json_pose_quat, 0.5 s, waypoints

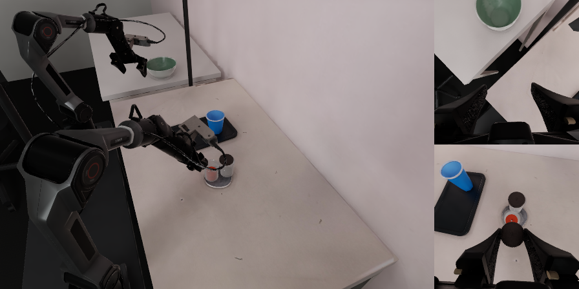R 312 -65 109, 56 12 -82, 23 -97 1, 44. L 230 480 144, 21 24 -95, 76 -65 0, 94. Camera 142 -600 702, 29 67 -69, 92 -39 0
{"right": {"position": [0.312, -0.065, 0.109], "rotation": [0.029, -0.947, -0.112, -0.299], "gripper": 0.044}, "left": {"position": [0.230, 0.480, 0.144], "rotation": [0.066, -0.898, -0.411, -0.146], "gripper": 0.094}}

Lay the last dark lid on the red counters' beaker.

{"right": {"position": [0.313, -0.066, 0.110], "rotation": [0.036, -0.945, -0.111, -0.306], "gripper": 0.031}, "left": {"rotation": [0.066, -0.898, -0.410, -0.146]}}
